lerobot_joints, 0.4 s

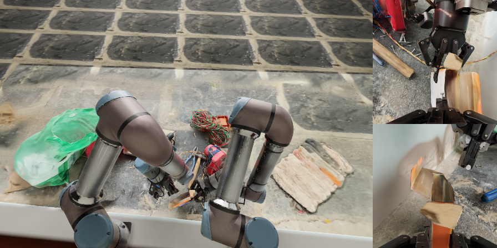R joints 73 -27 142 -167 -53 38, 243 -52 91, -29 71 -64, 93 37 0, 27. L joints 42 -50 124 -1 116 19, 253 28 173, -15 -48 -87, -92 -27 30, 2. Camera -93 -15 1308, 57 -1 -82, 1 -100 2
{"right_j1.pos": 72.6, "right_j2.pos": -27.5, "right_j3.pos": 142.1, "right_j4.pos": -167.1, "right_j5.pos": -53.3, "right_j6.pos": 38.4, "right_grip.pos": 31, "left_j1.pos": 42.4, "left_j2.pos": -50.0, "left_j3.pos": 123.8, "left_j4.pos": -0.7, "left_j5.pos": 115.6, "left_j6.pos": 18.6, "left_grip.pos": 2}

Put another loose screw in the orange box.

{"right_j1.pos": 72.6, "right_j2.pos": -27.5, "right_j3.pos": 142.1, "right_j4.pos": -167.1, "right_j5.pos": -53.3, "right_j6.pos": 38.4, "right_grip.pos": 0, "left_j1.pos": 37.4, "left_j2.pos": -50.1, "left_j3.pos": 126.5, "left_j4.pos": -5.4, "left_j5.pos": 114.0, "left_j6.pos": 13.3, "left_grip.pos": 0}
